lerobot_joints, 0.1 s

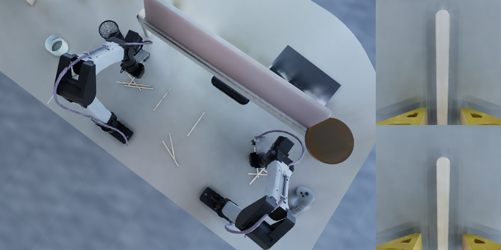R joints -3 98 52 -45 0 -43, 267 -323 12, -1 0 -100, 65 -76 -1, 25. L joints 14 101 56 -46 1 10, 274 377 12, -2 -1 -100, 7 -100 1, 20. Camera 124 -43 964, 9 7 -99, 58 -81 -1
{"right_j1.pos": -2.9, "right_j2.pos": 97.8, "right_j3.pos": 52.2, "right_j4.pos": -45.3, "right_j5.pos": 0.4, "right_j6.pos": -43.4, "right_grip.pos": 26, "left_j1.pos": 13.8, "left_j2.pos": 100.9, "left_j3.pos": 56.0, "left_j4.pos": -46.3, "left_j5.pos": 0.6, "left_j6.pos": 9.6, "left_grip.pos": 21}

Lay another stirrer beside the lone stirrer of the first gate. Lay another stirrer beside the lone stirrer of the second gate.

{"right_j1.pos": -3.0, "right_j2.pos": 97.9, "right_j3.pos": 51.8, "right_j4.pos": -44.8, "right_j5.pos": 0.4, "right_j6.pos": -43.5, "right_grip.pos": 15, "left_j1.pos": 13.7, "left_j2.pos": 101.2, "left_j3.pos": 55.8, "left_j4.pos": -46.3, "left_j5.pos": 0.6, "left_j6.pos": 10.1, "left_grip.pos": 10}
